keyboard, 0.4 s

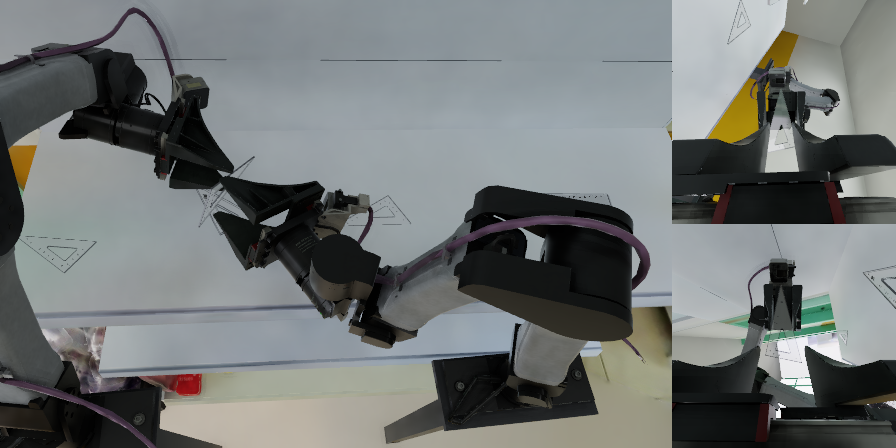R -109 536 309, -62 -4 78, -24 96 -14, 72. L -122 540 354, 96 23 -13, 25 -95 16, 35. Camera 713, 5 89 46, 100 -5 0

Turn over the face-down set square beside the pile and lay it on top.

R> x2 L> x5
